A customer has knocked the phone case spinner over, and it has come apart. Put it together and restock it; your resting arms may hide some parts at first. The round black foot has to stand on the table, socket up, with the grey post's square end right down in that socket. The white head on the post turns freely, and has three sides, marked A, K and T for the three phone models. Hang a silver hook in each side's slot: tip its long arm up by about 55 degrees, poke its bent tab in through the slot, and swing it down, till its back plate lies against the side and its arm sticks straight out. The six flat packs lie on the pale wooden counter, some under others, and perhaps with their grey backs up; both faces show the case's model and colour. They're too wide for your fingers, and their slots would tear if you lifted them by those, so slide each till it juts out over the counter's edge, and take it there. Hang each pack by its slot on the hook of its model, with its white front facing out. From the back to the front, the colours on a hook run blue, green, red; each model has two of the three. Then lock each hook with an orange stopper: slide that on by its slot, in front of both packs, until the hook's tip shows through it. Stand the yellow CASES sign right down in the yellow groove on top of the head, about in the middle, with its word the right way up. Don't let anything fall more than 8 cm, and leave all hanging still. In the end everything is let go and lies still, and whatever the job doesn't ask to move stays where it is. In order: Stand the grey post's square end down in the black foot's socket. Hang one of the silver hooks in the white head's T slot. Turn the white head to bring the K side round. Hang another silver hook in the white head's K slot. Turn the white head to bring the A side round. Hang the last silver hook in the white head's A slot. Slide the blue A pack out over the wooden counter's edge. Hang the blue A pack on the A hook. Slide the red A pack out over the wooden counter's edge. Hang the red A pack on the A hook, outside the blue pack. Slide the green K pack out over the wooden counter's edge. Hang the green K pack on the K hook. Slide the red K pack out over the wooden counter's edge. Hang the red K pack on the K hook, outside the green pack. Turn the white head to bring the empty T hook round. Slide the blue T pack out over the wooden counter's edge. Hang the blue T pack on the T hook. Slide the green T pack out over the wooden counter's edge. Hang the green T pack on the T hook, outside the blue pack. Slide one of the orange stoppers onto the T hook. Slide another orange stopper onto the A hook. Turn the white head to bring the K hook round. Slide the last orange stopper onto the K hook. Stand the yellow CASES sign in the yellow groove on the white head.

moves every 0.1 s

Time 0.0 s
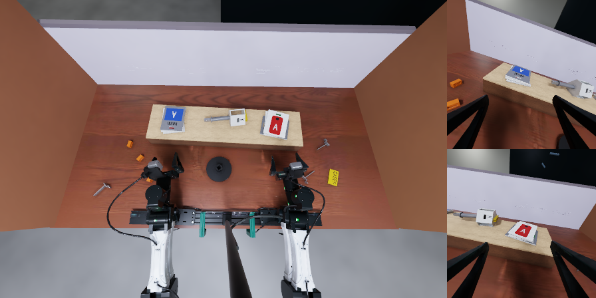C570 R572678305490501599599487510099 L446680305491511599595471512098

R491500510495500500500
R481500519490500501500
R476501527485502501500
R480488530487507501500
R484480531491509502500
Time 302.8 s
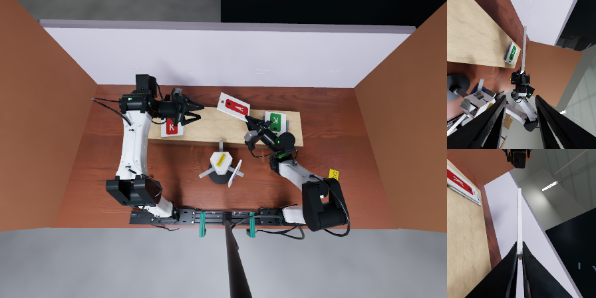C570 R529661341426490567536410526007 L487643336589541521534411531044

R487492494501486504494
R490492497501490503494
R491492497501491502494
R492493497501491502494
R492492496502490502494
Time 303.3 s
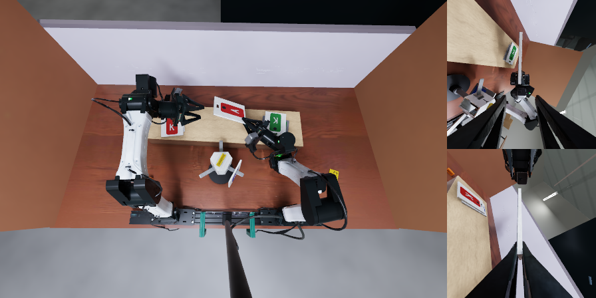C570 R526660338419487557535411529007 L487643336589541521534411531044

R493494497501491502494
R494494499500494502494
R496494502500496501494
R497494503
R498494504
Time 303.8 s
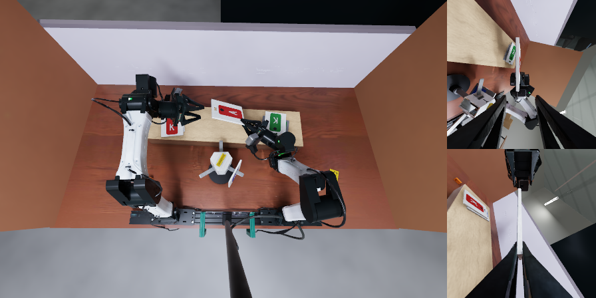C570 R525660337415486551533411531007 L487643336589541521534411531044

R499494505
R499494505
R499494505
R499494505
R499494505
R499494505
R499494505
R499494505
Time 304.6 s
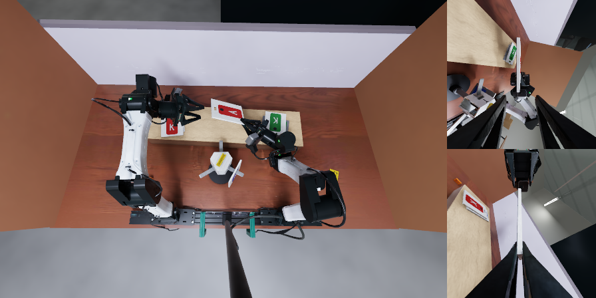C570 R525659337415485551533411530007 L487643336589541521534411531044

R499496504
R500499503
hold
hold
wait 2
L509503498501500501500
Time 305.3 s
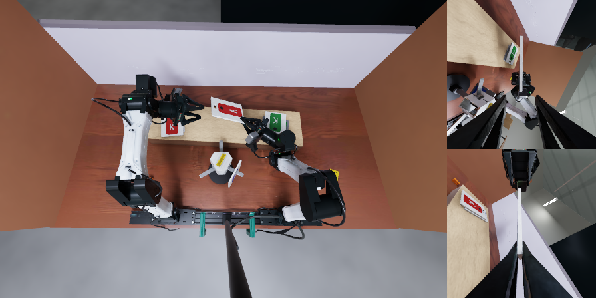C570 R524659338415485551534411530007 L487643337589541521534411530044

L518505496
L524509496
L527507494
L520505495497498500500
L516505497497497500500
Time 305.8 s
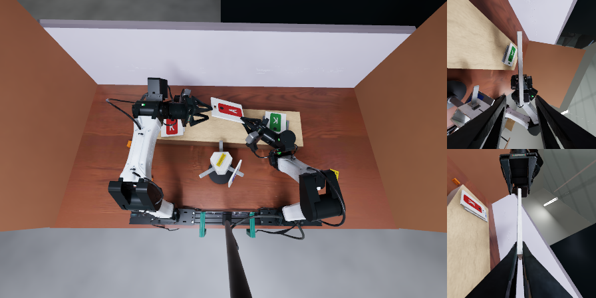C570 R524659338415485551534411531007 L495647338589541522535410527044

L514504498497497501500
L513503497497498501500
L512503497
L510502497
L510501497
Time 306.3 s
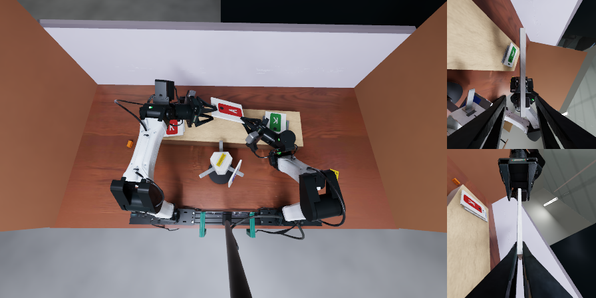C570 R524659338415485551534411531007 L499649339588541522534411529044

L507499496
L504498496
L502498498
L501498501500500500500
L500499502
L500499502
L501498502
L502498501
L502498501
L502498501
L502498501
L502498501
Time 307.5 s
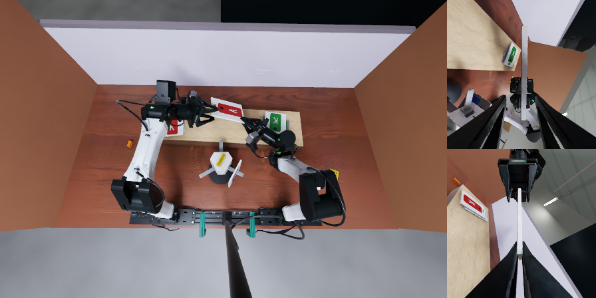C570 R524659338415485551534411531007 L500650339588542522534411530044

L502498501
L502498502
L502498502
L501498501
hold
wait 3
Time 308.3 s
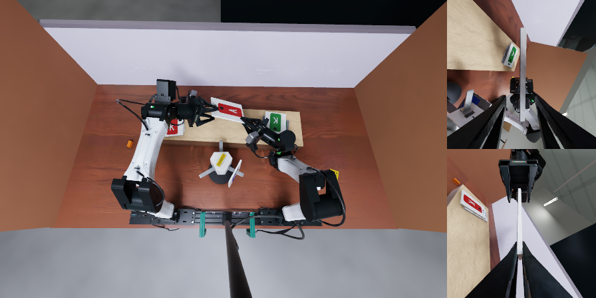C570 R524659338415485551534411531007 L500649339588542522534411530044

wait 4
L502500499
L504500497
L506501496
L507501495
L505502495
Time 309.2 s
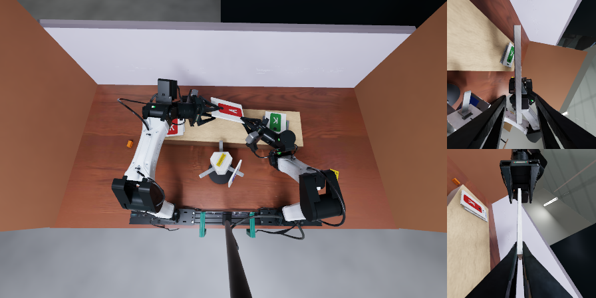C570 R524659338415485551534411531007 L501649339589541521534411529044

L503503495
L501503495
L501503495
L501503495
L501504495
L501503495
L501503495
L501503495
L501503495
L501504495
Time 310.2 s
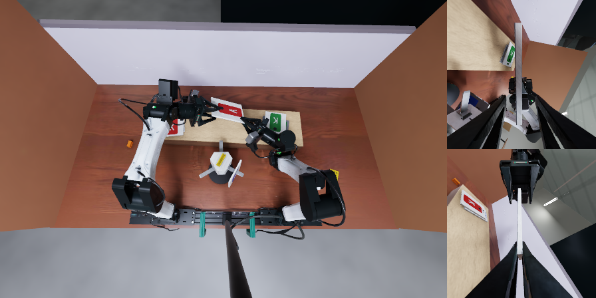C570 R524659338415485551534411531007 L501649339589541521534411530044

L501502495
L500499496
L500498497
L500498497
L500499497
L500498497
L500498497
L500498497
L500498497
L500498497
L500499498
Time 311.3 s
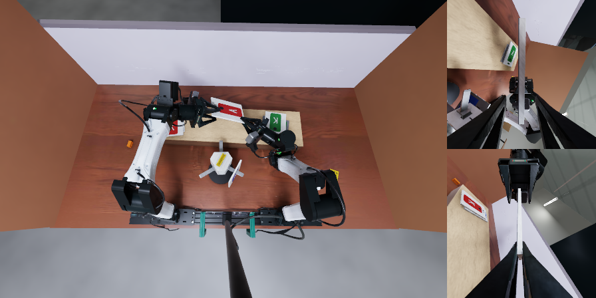C570 R524659338415485551534411531007 L502649338588541522534411530044

hold
hold
hold
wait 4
L500500500499500499460
L500500500499500499460
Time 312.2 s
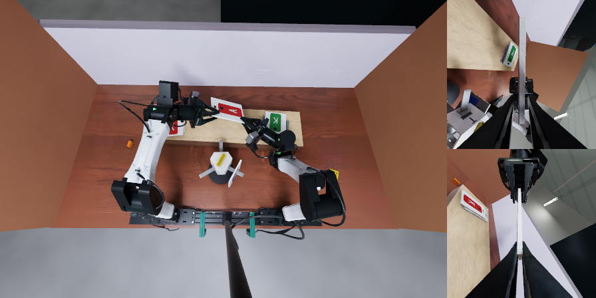C570 R524659338415485551534411531007 L501650338588542522534411530013

L500500500499500500480
L500499499500500500494
L500499500500500499494
L500499499500500499494
hold
hold
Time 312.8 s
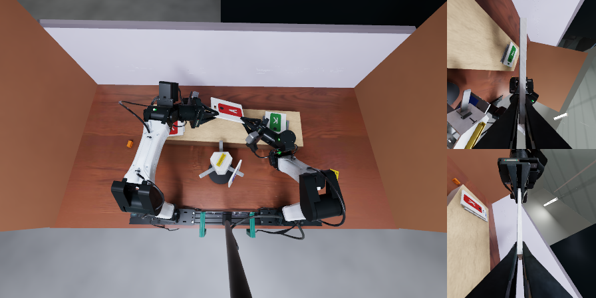C570 R525659338415485551534411530007 L501650338588541522534411530006

hold
hold
R501500500500500501540
R502500500500500501540
R501500500500500500540
R501501500499500500525
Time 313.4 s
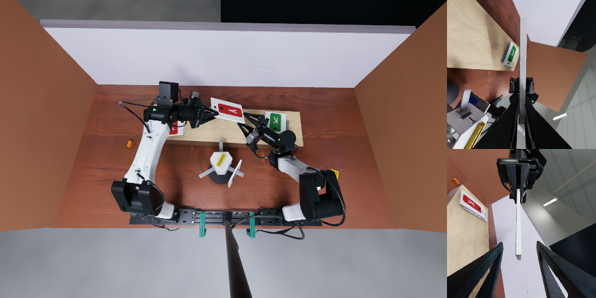C570 R525658338415485551534411530059 L501650338588541522534411531007

R501501500499500500516
hold
hold
hold
R509503495
R517504490
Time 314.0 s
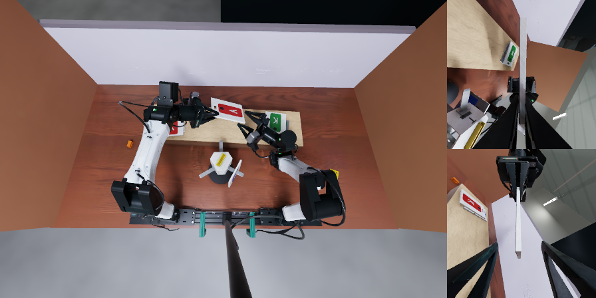C570 R526658338416485552535411530069 L502650338589541522534411531007

R523507488497501501500
R524510486494500501500
R519507500489501503500
R514506514485503505500
R510506526482505507500
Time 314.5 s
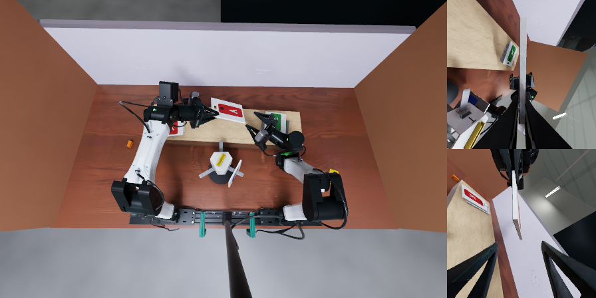C570 R535662340419490557539417540069 L502650338589541522534411531007

R510501537482508508500
R508503530486507506500
R510504531485509507500 L496498499
R511506535483510507500 L492496497500500501494
R514509541480512508500 L500499490500503505494
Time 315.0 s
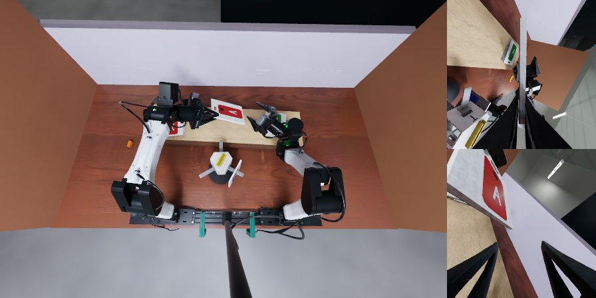C570 R538665354425499566549432554069 L501651336588542520535412533007

R516510542479513508500 L507500486501504508494
R515509537482513508500 L519503484504506511494
R514507532484512507500 L528508481504507513494
R513508528486511506500 L530511480504507514494
R513508527486511506500 L527513480504506516494
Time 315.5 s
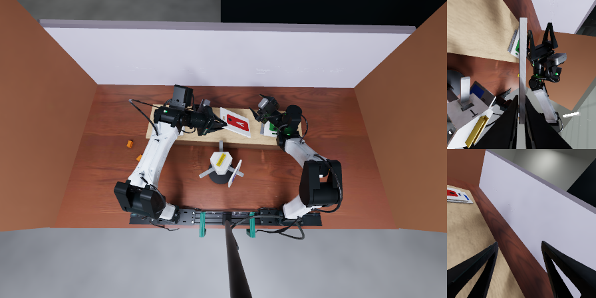C570 R543669367435512575562451562069 L511655327584553510549417528007

R513509526486511505500 L525514479505505517494
R513509525487511505500 L524513479505505517494
R514509524487511505500 L522513477506505517494
R515511524486511505500 L520514476507506517494
R514511521487511505500 L517512479507505516494
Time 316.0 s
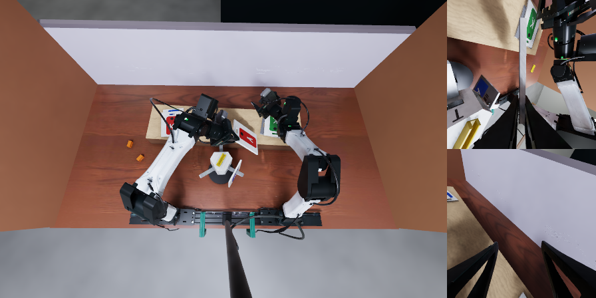C570 R548674376444525579572468561069 L523661315574568502566427517007

R514511521487512505500 L515514477508506517494
R515512521486513505500 L514515475509506518494
R514510518488511504500 L511511479509505515494
R515511518488512504500 L509511478510505516494
R517513518486513504500 L507512475511506517494
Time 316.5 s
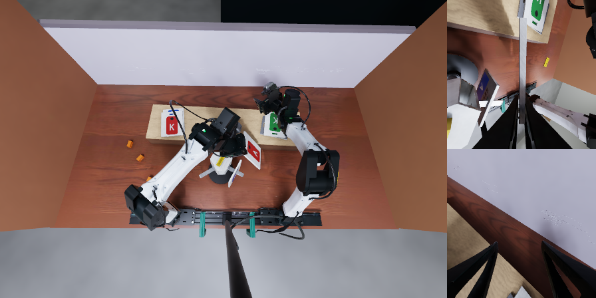C570 R553679382454539580582484555069 L530666302561579499579439502007

R514511515489511503500 L505511480509505515494
R516512515488513503500 L503510479511506515494
R519514514486515503500 L502511476513507516494
R514511512490512503500 L501507482512505513494
R517512511490513503500 L499507482513506514494
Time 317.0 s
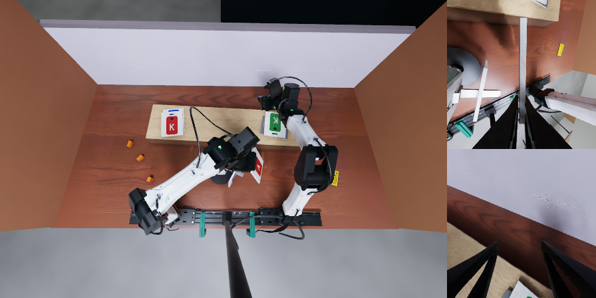C570 R558684386465552578590496543069 L535669289548587501586452484007

R519515510486515503500 L497510479515507516494
R522517509483518502500 L497511475517509517494
R524516509484519501500 L497511475518510517494
R525515506485520501500 L491519483518508519494
R526515504485521500500 L488528489518507521494
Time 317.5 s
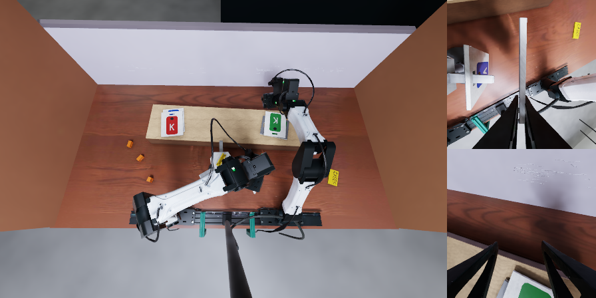C570 R566690387480571568597506523069 L537673275534594509588471463007

R527515500485521499500 L484536496517505523494
R525513499486520499500 L483539501516503523494
R520509500491515499500 L486534506513501519494
R519507499492515498500 L487528508510500516494
R517508496491514497500 L488521509509499513494
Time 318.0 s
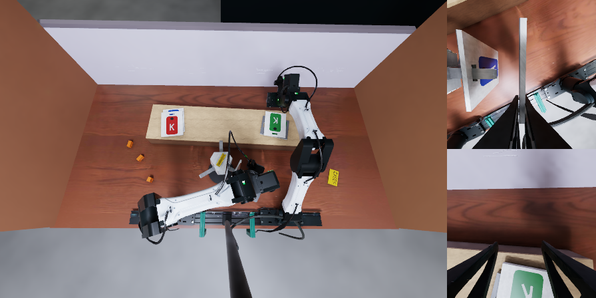C570 R573694384495583556600506500069 L533681272519596519589491455007

R516509496492513497500 L489519508508500512494
R513508499495510498500 L490518507506500511494
R511507499495508498500 L490516507505499509494
R511506498495507498500 L490514507504499508494
R510506498495507498500 L490513508504499507494
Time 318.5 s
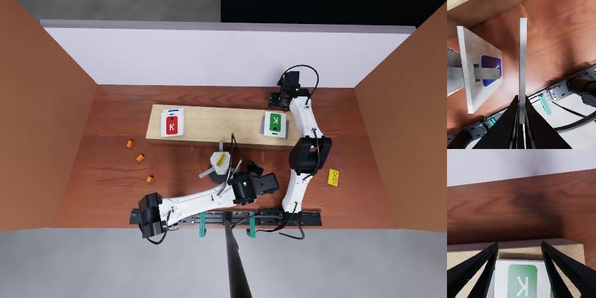C570 R578695382502588548599504488069 L532684272515597521588496453007

R510506498496507498500 L490510509504499506494
R508506500497505498500 L491509508504499506494
R505506500498504498500 L491507509504499504494
R503506501 L491506509504499504494
R502505501 L491505509504498504494
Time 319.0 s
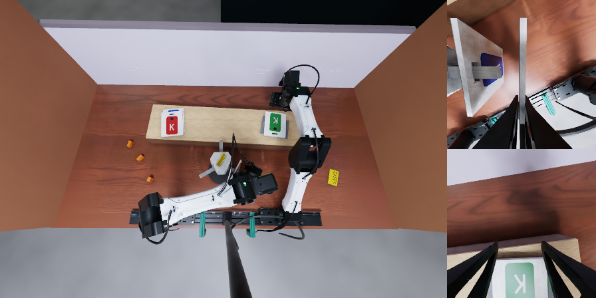C570 R579695381506589545599502483069 L530686272513597520588498452007

R501505501 L492502509504498503494
R501505501 L493502509504498503494
R501506501 L493502509504498503494
R501506501 L493502508504498503494
R500506501 L494502508504498503494
R500506501 L494502508504498503494
R500506501 L494502508504498503494
R501505501 L494502508504498503494
R501506501 L494502508504498503494
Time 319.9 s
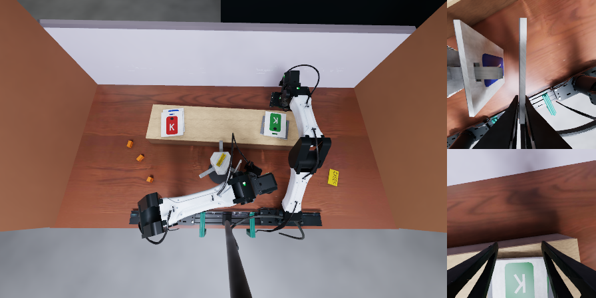C570 R580695381507589545598502482069 L530685273513597521588498452007

R501506501 L494502508503498503494
R500506501 L495502506502498502494
R500506501 L496502504
R500506501 L497502502
R501506501 L498501501
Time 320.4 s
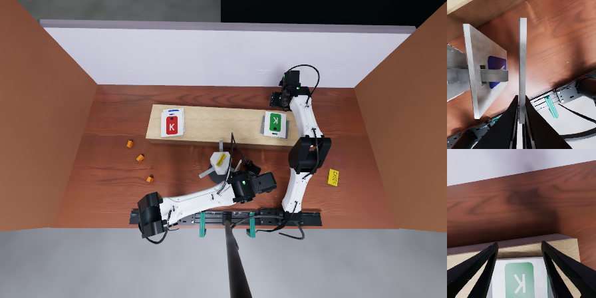C570 R580695381507589545598502482069 L529686274512597522588500453007

R501506501 L498501501
R500505501 L498501501
R500504501 L498501501
R500503501 L498501501
R500503501
R500503501
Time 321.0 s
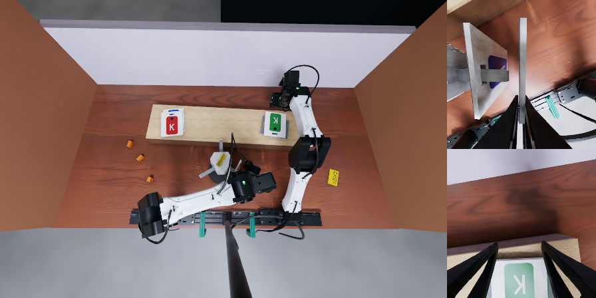C570 R580696381507589545598501482069 L529686274511597523588501453007

R500503501
R500503501
R500503501
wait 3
L498500501
L496500501
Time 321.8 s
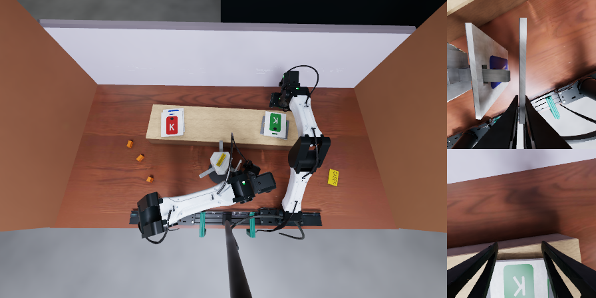C570 R580697381507589544598501482069 L528686274511597523588501453007

L495500501500501500494
L495500501
L497500501
hold
hold
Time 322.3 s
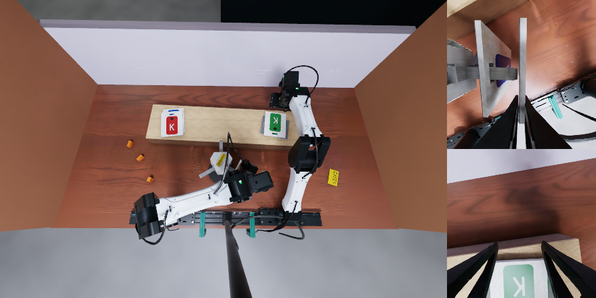C570 R580697381507589544598501482069 L526686275511597523588501453007

hold
L502501500
L502501500
hold
hold
L500500500500501499494
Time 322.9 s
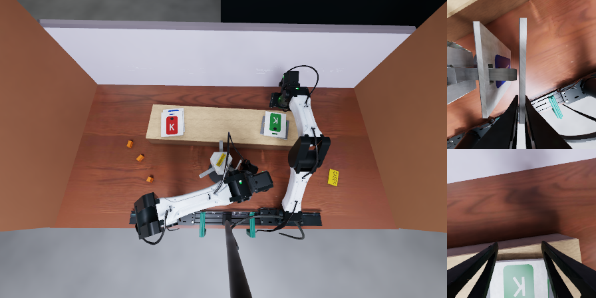C570 R580697381507589544598501482069 L526686275511597523588501453007

L499501501
L497500502499501499494
L497500502
L496500502
L496500500
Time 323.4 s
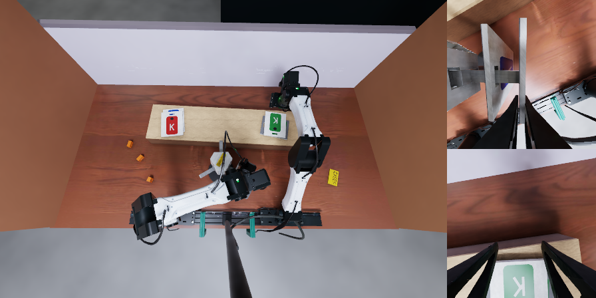C570 R580697381507589544598501482069 L525687277511596524588501453007

L496500500
L497500500
hold
L500500498
L501500497
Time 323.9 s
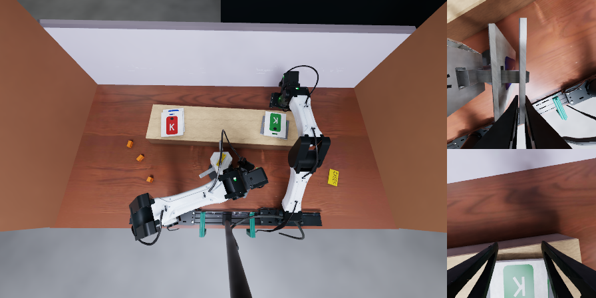C570 R580697381507589544598501482069 L523687277511596524588501452007

L501500497
L501500497
L502500498
L502500498
L501500498
L501500498
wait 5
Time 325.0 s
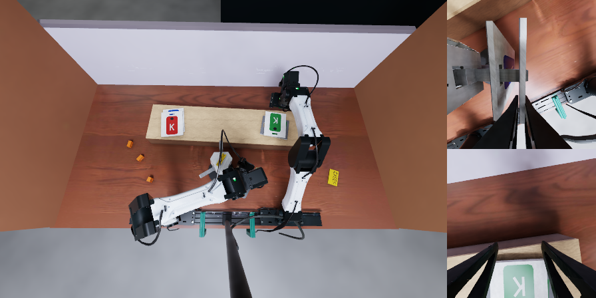C570 R580697381507589544598501482069 L523687277512597523588500452007

hold
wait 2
L498500502
L495500503
L493500504
L492500505
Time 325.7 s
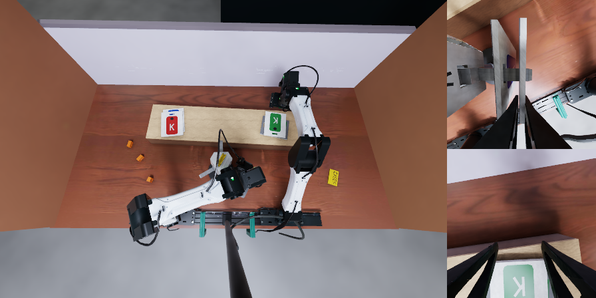C570 R580697381507589544598501482069 L522687277512597522588500452007

L493501505
L495502504
L496503503
L497502502
L498501501
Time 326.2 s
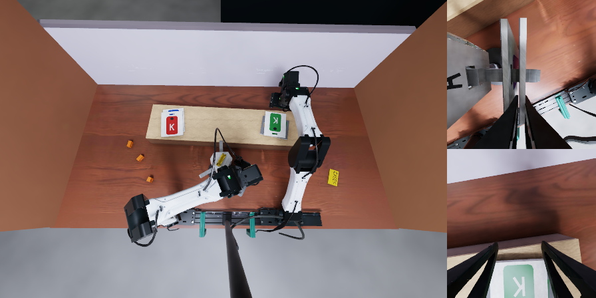C570 R580697381507589544598501482069 L520687279513597522588500452007

hold
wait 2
L500500500500500501514
L501500499500500501510
L501500500500500501507
hold
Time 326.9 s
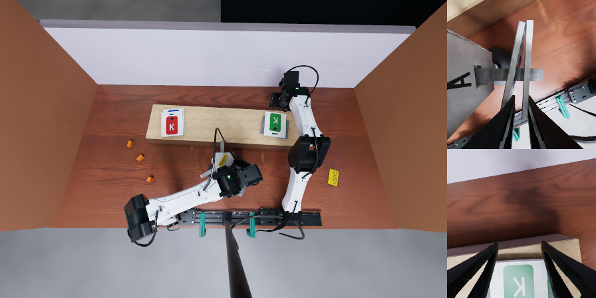C570 R580697381507589544598501482069 L520687279513597522588500452016

hold
hold
hold
hold
R499503498499499500500 L500495499
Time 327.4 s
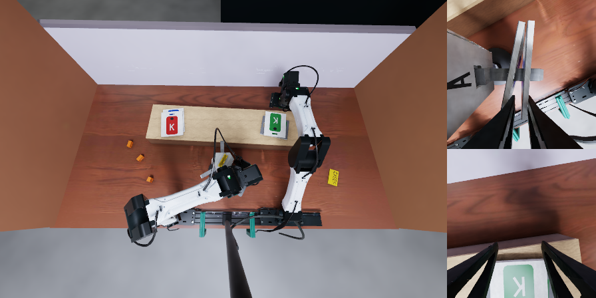C570 R580697381507589544598501482069 L520687278512597522588500452016

R499506496 L499490498
R498509494497499501500 L501483498
R498514490495499501500 L501478498
R497518486493498501500 L504476501502499497500
R496522484492498501500 L506475504502499495500
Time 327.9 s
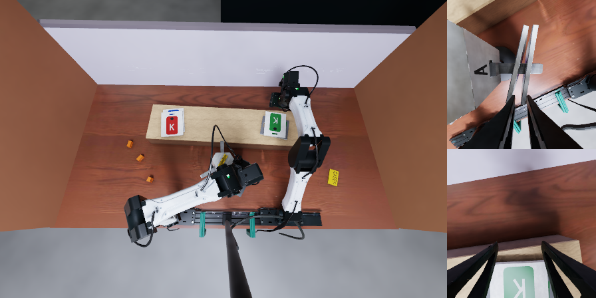C570 R580697382507589545598501482069 L519681278511597522588501452016

R496523483492498501500 L513476517504499491500
R496522484492498501500 L518478528505498489500
R496518486493498501500 L518482528504499490500
R496516487494498501500 L518485530505499491500
R496518486494497501500 L519488533505500491500
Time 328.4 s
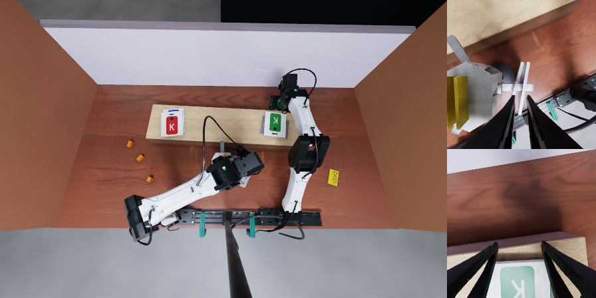C570 R580701379507591541598500482069 L524674287522593529589493454016

R496519485493497501500 L520487539506500490500
R496514488495498501500 L515490529504501492500
R496512489496497501500 L511492529503500494500
R495514488495497501500 L509492534503500495500
R495513488496496502500 L509491542505498494500
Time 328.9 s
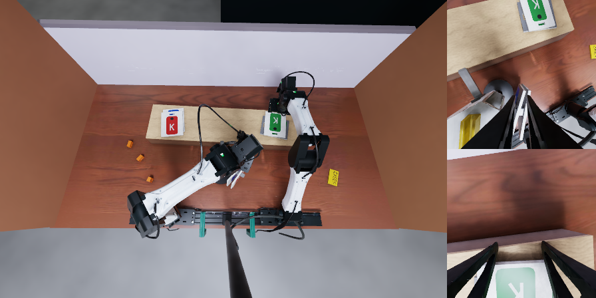C570 R580704378507592538599499484069 L528670302530589535589487457016

R495512488496496502500 L502495543504498496500
R494512487496496502500 L496499542502497499500
R494512485495496501500 L493502543501496500500
R494512485495496501500 L497501530
R493513482494495502500 L494503529501498501500
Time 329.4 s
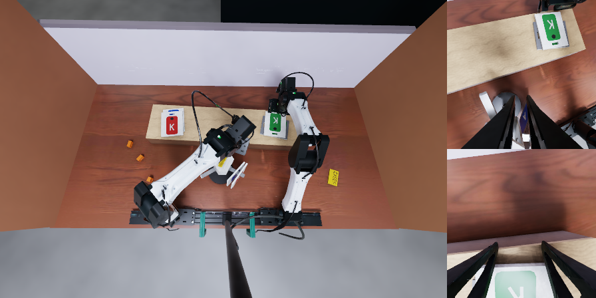C570 R580705378507592540599499485069 L525671317527588539592488463016

R492513480493494502500 L492502532501498501500
R490514477491493502500 L486504540500496501500
R490514477491493502500 L490504531500497501500
R489513476491492502500 L488505529499497501500
R487514472490490502500 L486505530499497501500
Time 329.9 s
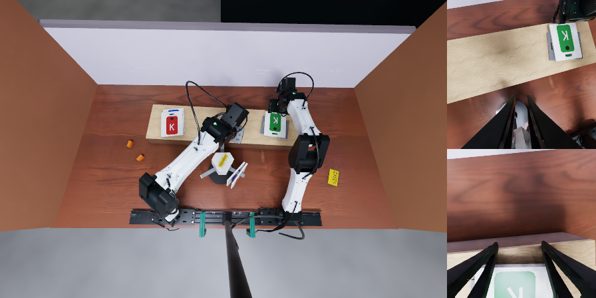C570 R580705378507591541599498488069 L519673330523588541595490470016

R486514469489489502500 L480508536499496502500
R486514469489490503500 L485508526499497502500
R486515470489490502500 L484508525499498502500
R486515471490490502500 L481507527499497502500
R486514469489489502500 L475508534499496502500
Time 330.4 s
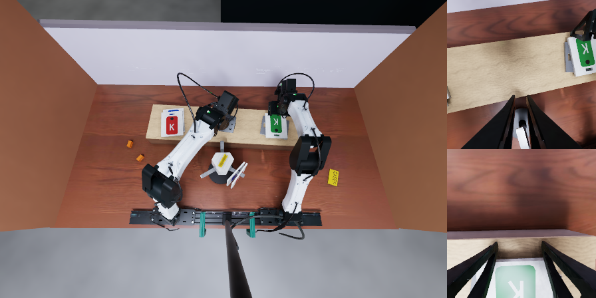C570 R578705374503593538600498495069 L510676342517589542597492477016

R487514472490490502500 L481508525498497501500
R487514472490490501500 L481509523498498501500
R486513471489490501500 L479509524498497501500
R486513469489489501500 L473510530499496501500
R487513472490490501500 L479510523498497501500
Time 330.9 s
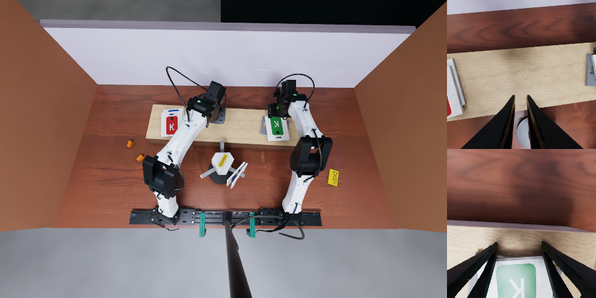C570 R577705371501594534600498502069 L499679352512590541599494485016

R487512473490491501500 L479510521498498501500
R487511472490491501500 L477509522499498501500
R486510471490490501500 L470511526498497501500
R487510473491491501500 L477510520498497501500
R487509473491491501500 L477511519498498501500
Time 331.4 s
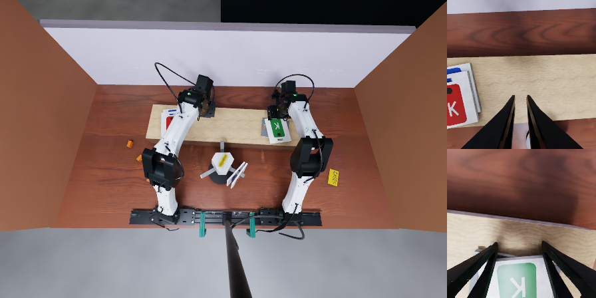C570 R576705368500595531600498509069 L488683360507591540600497491016

R488508473491492501500 L474511519498498501500
R488507472491491501500 L468513522498497501500
R488508475492492502500 L474512518498497500500
R489507477493493502500 L474512516498497500500
R490506478493494502500 L473512516498498500500
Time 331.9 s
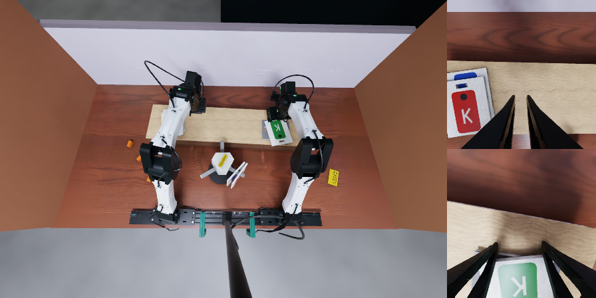C570 R575705366498596528599498514069 L476686367503592539600498497016

R490505477493494501500 L467513518498497500500
R490505478493495501500 L473512514498498500500
R490504480494495501500 L473514512498498500500
R491503481494496502500 L471513513498498500500
R491503481494496502500 L465515515498497500500
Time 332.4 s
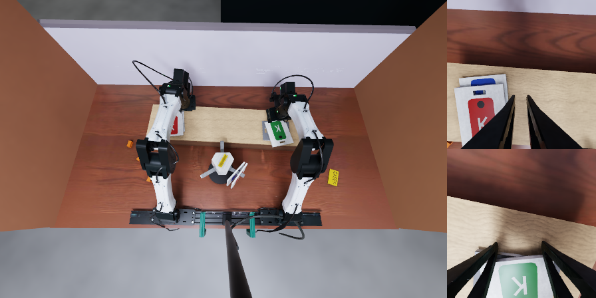C570 R575705364498596527599498515069 L463690372500593537600499503016

R491503482495496502500 L472513512498497500500
R491502483495496501500 L472514509498497500500
R491503483495496501500 L473513509498498499500
R492502483495497501500 L472513510498498499500
R492502483495497501500 L472513509
